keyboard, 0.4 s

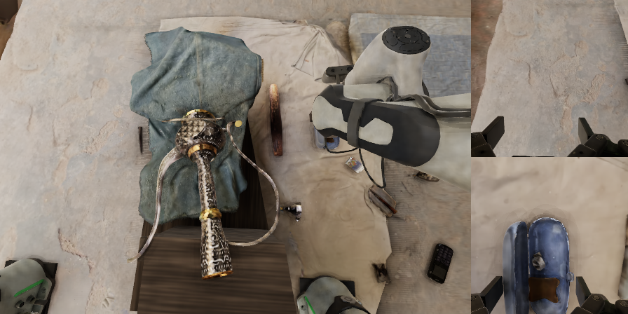R 300 625 246, 11 99 -1, 99 -11 3, 86. L -721 303 82, 3 89 46, 100 -1 -4, 88. Camera 685, -2 98 20, 100 2 0

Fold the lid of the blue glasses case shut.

R> d25 f1 w2
